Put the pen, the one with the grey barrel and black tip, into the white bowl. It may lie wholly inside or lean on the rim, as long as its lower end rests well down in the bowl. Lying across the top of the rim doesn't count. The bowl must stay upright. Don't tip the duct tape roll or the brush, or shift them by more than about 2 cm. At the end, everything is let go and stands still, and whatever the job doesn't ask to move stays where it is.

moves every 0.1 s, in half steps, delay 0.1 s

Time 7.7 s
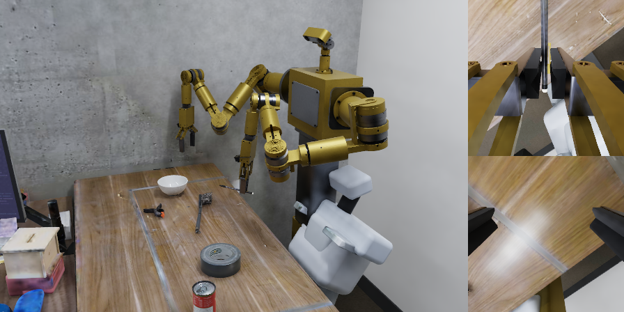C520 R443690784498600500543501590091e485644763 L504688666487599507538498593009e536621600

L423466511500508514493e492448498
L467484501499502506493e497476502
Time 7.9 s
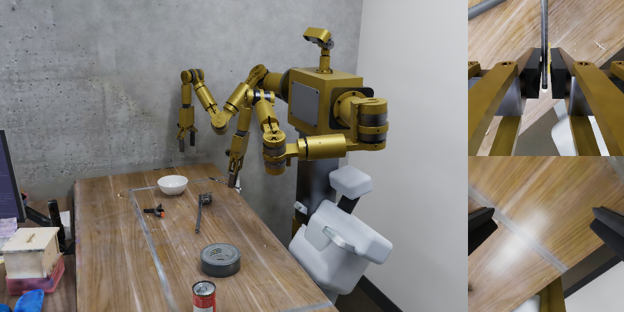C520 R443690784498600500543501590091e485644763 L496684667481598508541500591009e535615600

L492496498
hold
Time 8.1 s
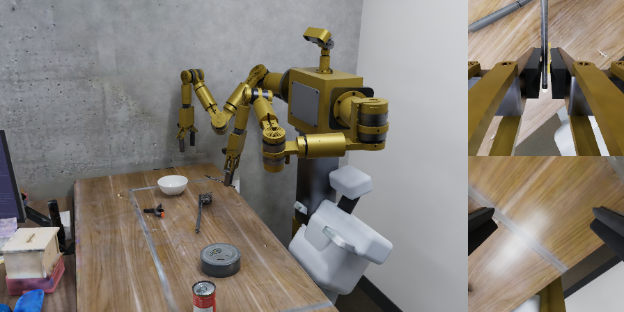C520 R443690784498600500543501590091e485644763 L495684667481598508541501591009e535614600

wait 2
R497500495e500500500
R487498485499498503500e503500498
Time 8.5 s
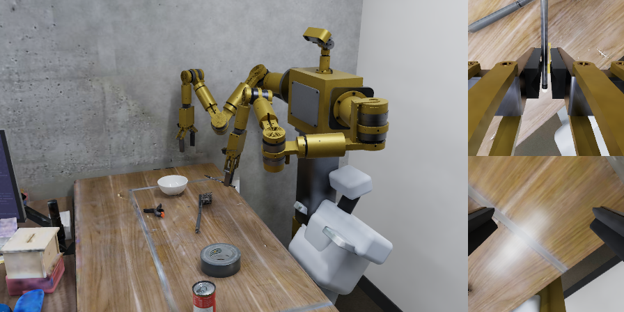C520 R442690783497600500543502590091e485644763 L495684667481598508541501591009e535614600

R477496470499496506500e504500495
R467494452498494508500e507500493
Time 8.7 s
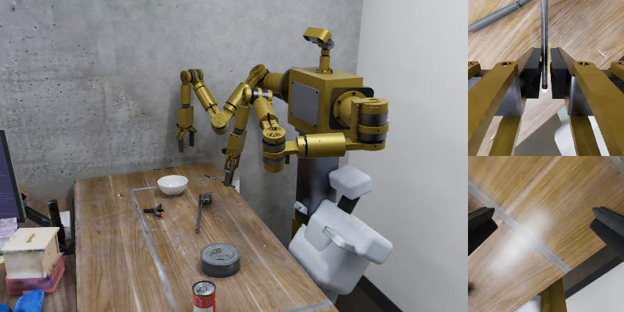C520 R439690780495600499542503591091e485644763 L495684667481598508541501591009e535614600

R459492433496490512500e509498492
R460490413493488512500e509498489
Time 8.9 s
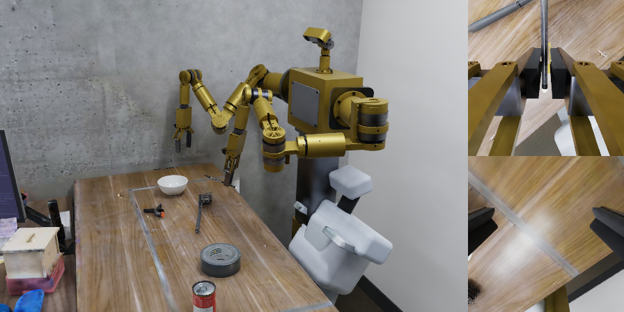C520 R436689774491600498540506592091e486644762 L495684667481598508541501591009e535614600

R464488394492488510500e511496488
R470486378491488511500e513496487
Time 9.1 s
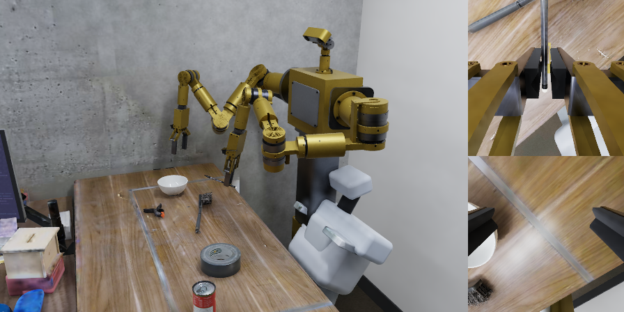C520 R431688764487599494536510593091e487643761 L495684667481598508541501591009e535614600

R480486361488486511500e514498485
R498488349483486507500e514498485
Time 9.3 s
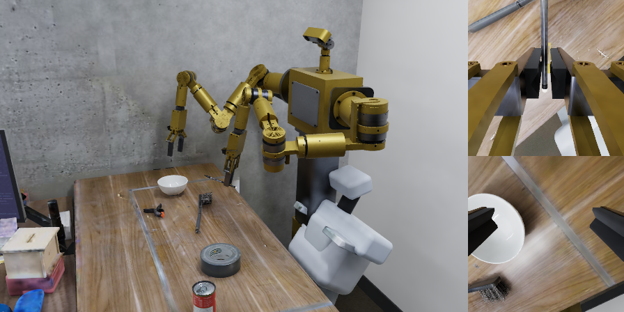C520 R429686749483598489532516593091e488643759 L495684667481598508541501591009e535614600

R519488339482486502500e514496485
R539490338482488498500e515496487
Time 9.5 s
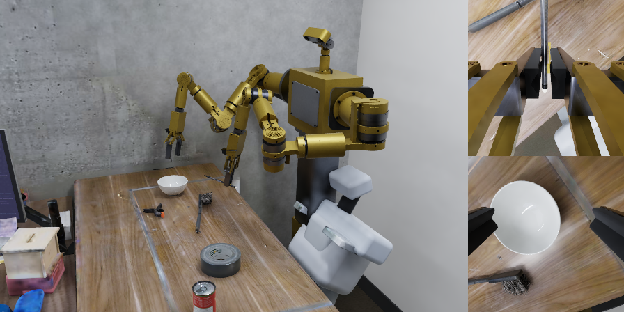C520 R430685732483597482528523593091e490643758 L495684667481598508541501591009e535614600

R559492338481488494500e515498487
R578496345480490489500e515498487
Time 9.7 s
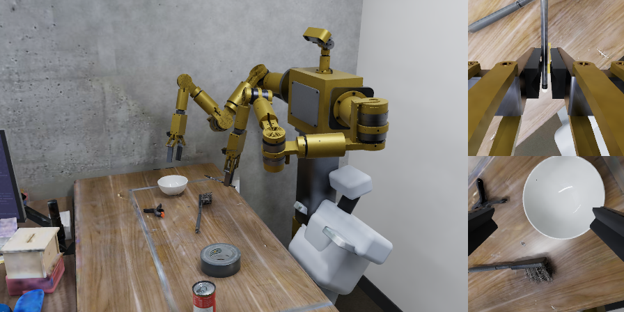C520 R435684715486595474525529592091e491642757 L495684667481598508541501591009e535614600

R596500357483490485500e515500490
R609502372486492483500e515498490
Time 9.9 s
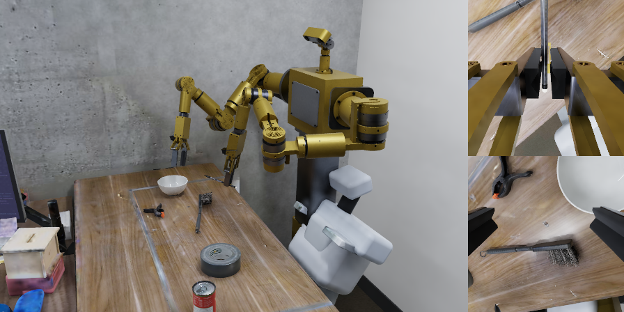C520 R445684699492594466525535591091e493642756 L495684667481598508541501591009e535614600

R616504389488494479500e513498491
R615504407491494477500e510496490
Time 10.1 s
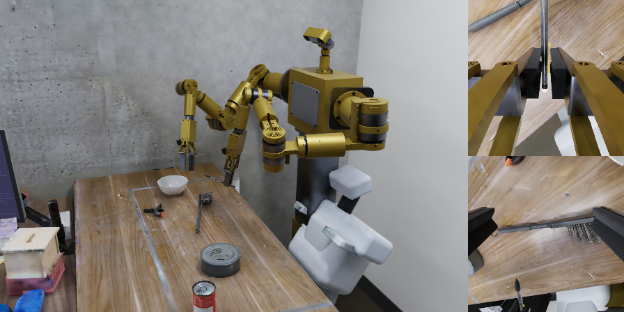C520 R457684687499592462526537589091e494642755 L495684667481598508541501591009e535614600

R612506423494496477500e509496492
R604504439497498478500e510496493
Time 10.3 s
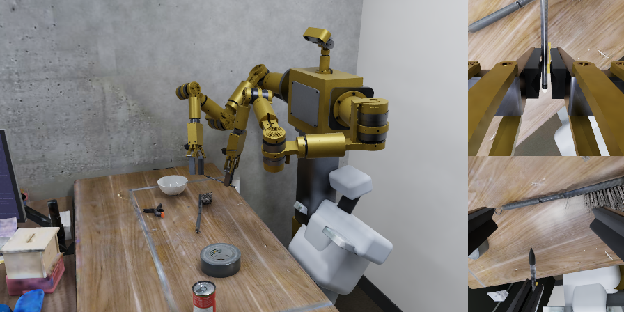C520 R469685678508591459529537588091e495642754 L495684667481598508541501591009e535614600

R590506455499498481500e508498494
R575504468499498484500e507498495
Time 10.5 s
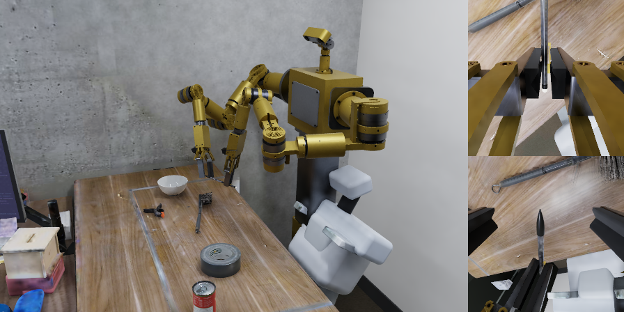C520 R479685673515590459531535588091e496642753 L495684667481598508541501591009e535614600

R554504480501500487500e505500497
R531502489502500492500e503498498
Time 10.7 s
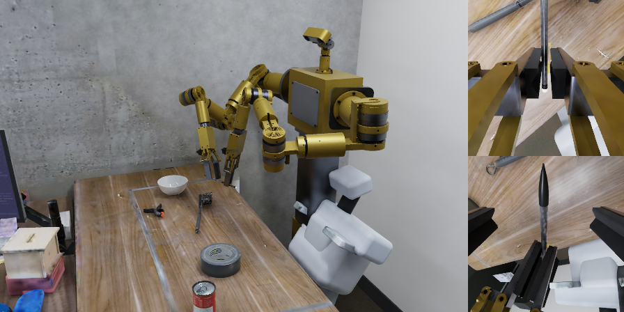C520 R485686671519589459533534588091e496642753 L495684667481598508541501591009e535614600

R512500497e502498499
hold
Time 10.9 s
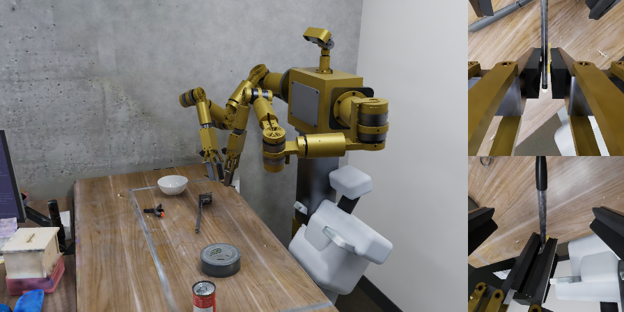C520 R486686670520589459533533588091e497642753 L495684667481598508541501591009e535614600

hold
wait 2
R500500500500500500460
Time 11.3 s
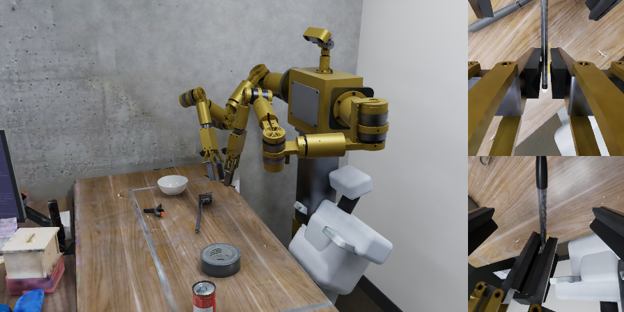C520 R486686670520589459533533588091e497642753 L495684667481598508541501591009e535614600

R500500500500500500460
R500500500500500500460
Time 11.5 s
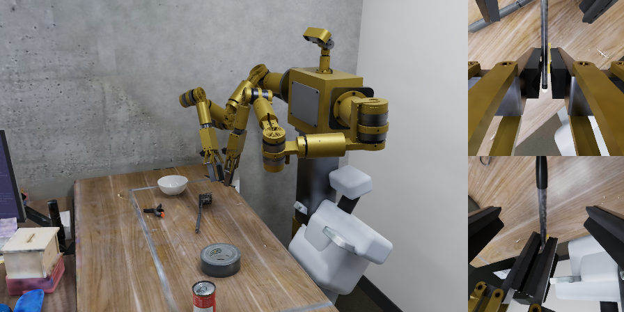C520 R486686670520589459533533588062e497642753 L495684667481598508541501591009e535614600

R500500500500500500460
R500500500500500500460
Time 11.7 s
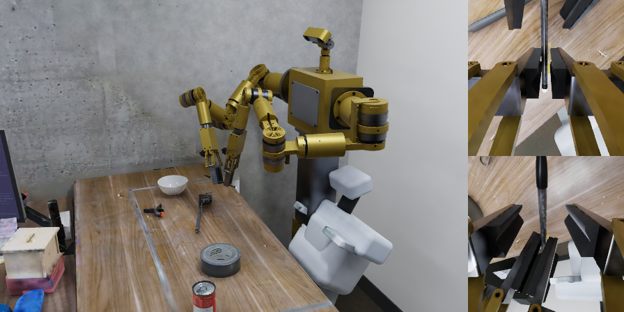C520 R486686670520589459533533588023e497642753 L495684667481598508541501591009e535614600

R502500499500500500467
R500500500500500500486
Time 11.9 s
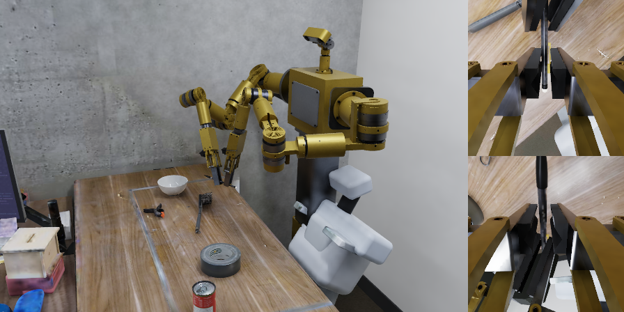C520 R486686670520589459533533588006e497642753 L495684667481598508541501591009e535614600

R500500500500500500494
R499500498500500500494
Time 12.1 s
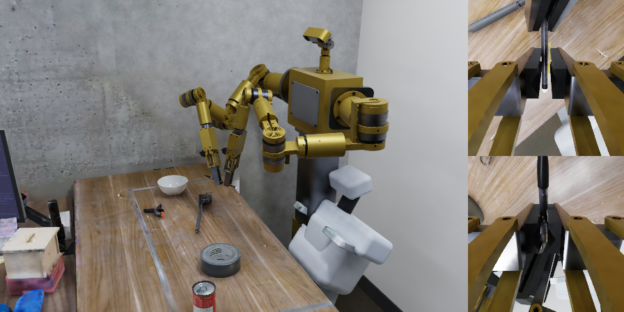C520 R486686670520589459533533588006e497642753 L495684667481598508541501591009e535614600

R500500500500500500494
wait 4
L500500500500500500514
L500500500500500500514
L500500500500500500513
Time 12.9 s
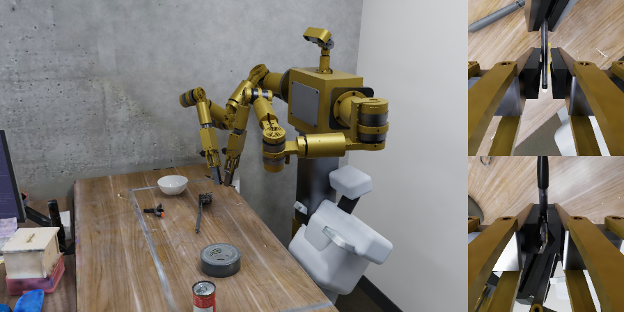C520 R486685670520589459533533588006e497642753 L495684667481598508541501591019e535614600

hold
hold
